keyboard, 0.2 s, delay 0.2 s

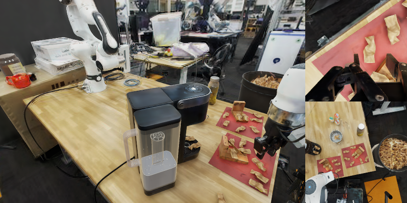R 420 473 401, 0 100 -1, -97 0 -25, 48. Camera 542, -1 50 87, 100 2 0

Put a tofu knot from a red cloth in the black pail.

> a1 f6
